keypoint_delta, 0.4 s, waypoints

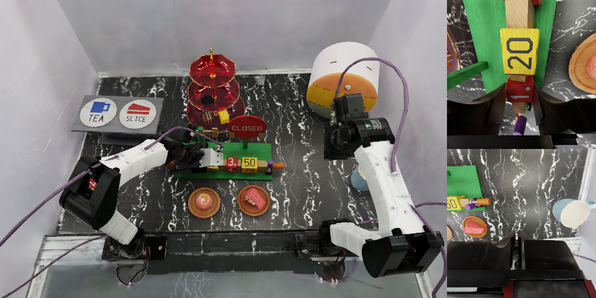R 293 738 412, 5 89 45, 100 0 -9, 5. L -125 894 468, 40 89 23, -2 26 -97, 42. Camera 940, -2 86 51, 100 2 0

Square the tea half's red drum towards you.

R499500499506500500497500501 L501496524500494456500521447
